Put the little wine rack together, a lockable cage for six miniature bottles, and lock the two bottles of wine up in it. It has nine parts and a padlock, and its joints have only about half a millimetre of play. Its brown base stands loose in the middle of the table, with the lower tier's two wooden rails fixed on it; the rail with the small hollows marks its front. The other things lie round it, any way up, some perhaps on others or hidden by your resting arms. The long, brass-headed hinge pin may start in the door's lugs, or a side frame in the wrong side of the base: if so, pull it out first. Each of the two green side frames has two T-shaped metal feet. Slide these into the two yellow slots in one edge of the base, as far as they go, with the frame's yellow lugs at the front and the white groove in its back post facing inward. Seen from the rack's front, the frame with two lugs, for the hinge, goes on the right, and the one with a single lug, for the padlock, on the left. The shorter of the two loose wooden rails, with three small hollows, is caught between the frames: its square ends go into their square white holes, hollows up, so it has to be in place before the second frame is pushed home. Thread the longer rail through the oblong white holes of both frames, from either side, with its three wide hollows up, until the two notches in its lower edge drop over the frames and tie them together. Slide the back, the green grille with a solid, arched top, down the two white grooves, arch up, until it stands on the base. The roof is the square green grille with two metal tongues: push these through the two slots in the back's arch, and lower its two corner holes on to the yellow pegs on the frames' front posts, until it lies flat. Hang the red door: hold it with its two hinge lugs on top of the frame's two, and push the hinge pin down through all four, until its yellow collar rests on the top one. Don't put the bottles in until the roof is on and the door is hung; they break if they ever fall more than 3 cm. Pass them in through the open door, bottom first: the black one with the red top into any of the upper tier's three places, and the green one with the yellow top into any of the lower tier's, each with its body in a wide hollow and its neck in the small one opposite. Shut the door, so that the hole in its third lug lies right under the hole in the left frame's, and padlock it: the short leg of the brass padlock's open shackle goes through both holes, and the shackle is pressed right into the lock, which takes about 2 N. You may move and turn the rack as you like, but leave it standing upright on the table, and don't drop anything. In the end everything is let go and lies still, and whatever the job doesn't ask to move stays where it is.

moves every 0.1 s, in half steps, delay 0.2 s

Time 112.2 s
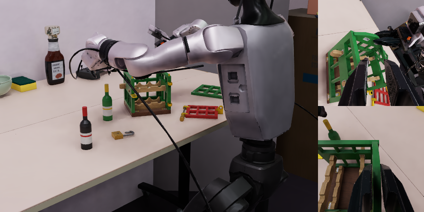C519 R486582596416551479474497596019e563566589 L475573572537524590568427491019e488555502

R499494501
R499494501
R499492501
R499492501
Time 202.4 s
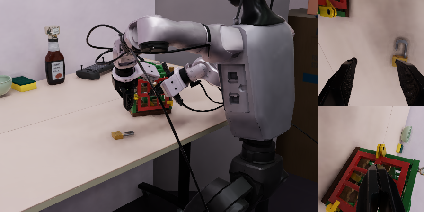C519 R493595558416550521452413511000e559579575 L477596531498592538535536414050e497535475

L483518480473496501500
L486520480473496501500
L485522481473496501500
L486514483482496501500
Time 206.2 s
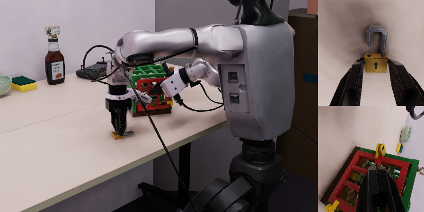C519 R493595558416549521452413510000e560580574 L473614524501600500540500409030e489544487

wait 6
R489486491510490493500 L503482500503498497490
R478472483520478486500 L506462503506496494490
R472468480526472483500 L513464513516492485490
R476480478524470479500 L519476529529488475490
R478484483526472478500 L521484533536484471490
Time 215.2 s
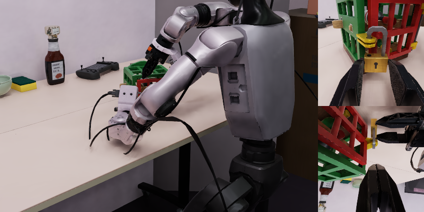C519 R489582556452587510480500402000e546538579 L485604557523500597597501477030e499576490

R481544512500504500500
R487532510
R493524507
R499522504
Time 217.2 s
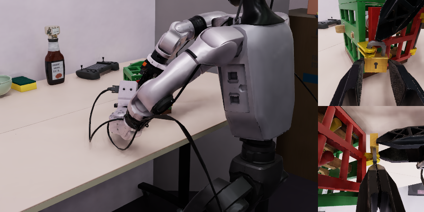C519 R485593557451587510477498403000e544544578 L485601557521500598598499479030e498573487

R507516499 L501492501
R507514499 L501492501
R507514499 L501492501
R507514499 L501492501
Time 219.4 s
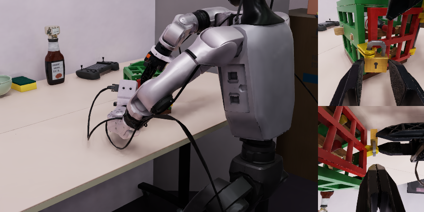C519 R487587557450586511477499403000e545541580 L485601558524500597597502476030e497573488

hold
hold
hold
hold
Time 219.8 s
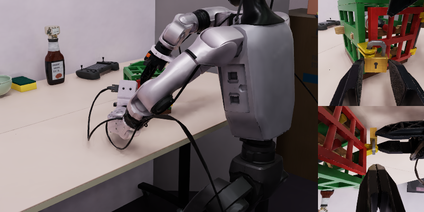C519 R487587557450586511477499403000e545541580 L485601558523500597597501477030e498573488

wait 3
L500502500500502500514
L503502500500502500514
L500500500503502500511
L500496500
L497496500
L497496500
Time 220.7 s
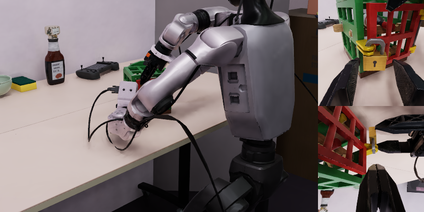C519 R487587557450586511477499403000e545541580 L485602558524500597597501476042e498574488

hold
hold
hold
hold
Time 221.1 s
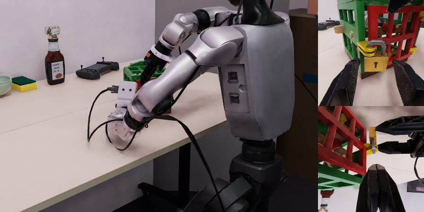C519 R487587557450586511477499403000e546541580 L485602558524500597597501476042e498574489

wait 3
R513474510 L496498482
R528450520 L491498462
R525458515 L491498464
R534464512 L492486469
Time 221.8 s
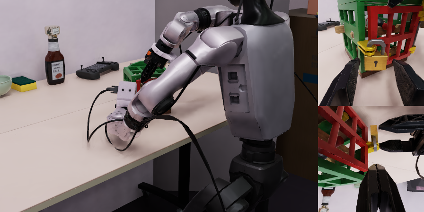C519 R489582559449585512476499403000e548539582 L484602555524500597597501476042e498573487

R541460522 L491476467
R543456528 L494472467
R555456531499496496520 L492458455
R567454541497496497520 L488444436
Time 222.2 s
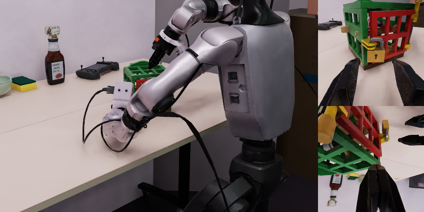C519 R495574564449585512476499403000e555534587 L482598549523500597597502477042e498570482

R573462547499496499533 L491456453
R567474535500494497522 L499478484
R555484525500494497511 L503494500
R546496525
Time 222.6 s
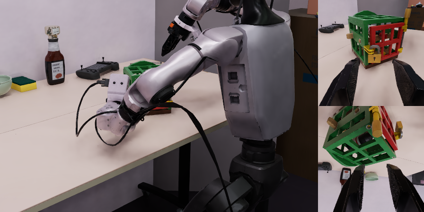C519 R507566573449585512475499403039e566531592 L481592541524499597597502476042e498564477

R538502522
R534508518
R527508513
R522508512
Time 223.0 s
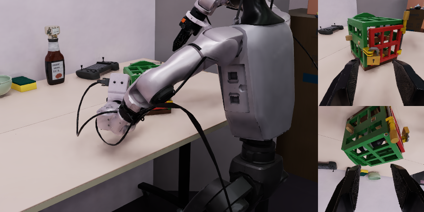C519 R514565578449585512476499403040e575530595 L481591541524499597597501476042e498564477

R518508510
R515508510
R515508510
R514508512
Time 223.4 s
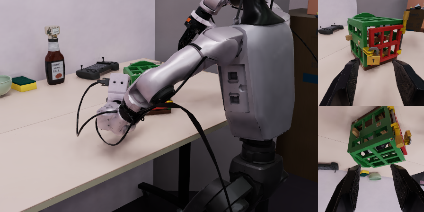C519 R517565580449585511477499403040e579530595 L481591541524499597597501476042e498564476

R514508512
R510508507
R507508504
R503508503
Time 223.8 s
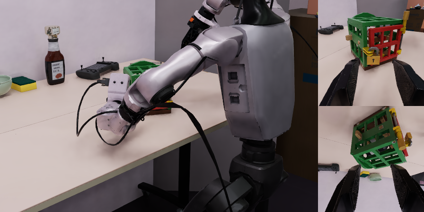C519 R519565581449586510477498403040e581530595 L481591541524499597597501476042e498564476

R501508504
R500508503
R501508504
R500506503
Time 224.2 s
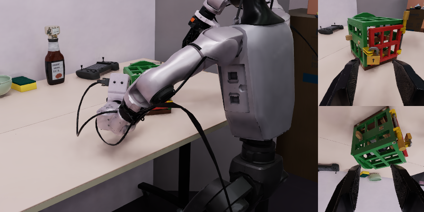C519 R520565581450586510478498402040e582531595 L481591541524499597597501476042e498564476

R501504501
hold
hold
hold
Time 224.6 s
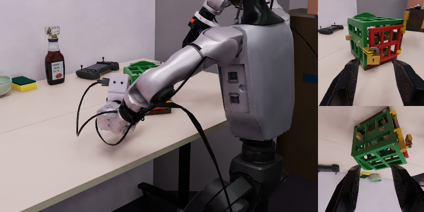C519 R520566581450586510478498403040e582531596 L481591541524499597597501476042e498564476

hold
hold
hold
hold
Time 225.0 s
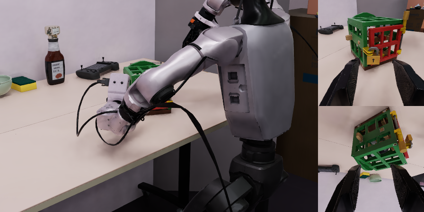C519 R520566581450586510478498403040e582531596 L481591541524499597597501476042e498564476

hold
hold
hold
hold
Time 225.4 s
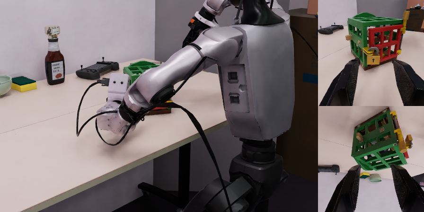C519 R520566581450586510478498403040e582531596 L481591541524499597597501476042e498564476

hold
hold
hold
hold
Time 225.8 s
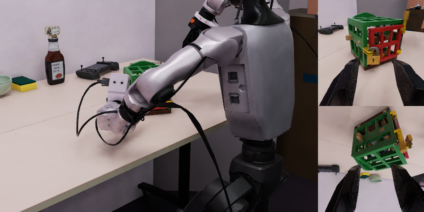C519 R520566581450586510478498403040e582531596 L481591541524499597597501476042e498564476

done
